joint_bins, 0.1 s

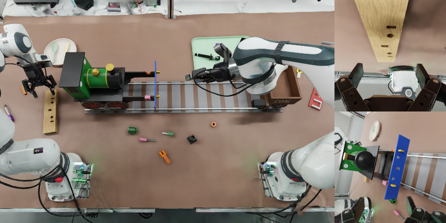R joints 37 -14 10 -146 95 151 -44, 332 -76 294, 10 80 -59, 25 -59 -77, 70. L joints 8 25 10 -117 1 101 8, 354 676 90, -67 -13 -73, 19 -98 0, 85. Camera -92 21 1039, 35 1 -94, 0 -100 -1

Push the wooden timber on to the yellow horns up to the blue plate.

128 128 128 128 128 128 128 209 128 128 128 123 128 133 128 255
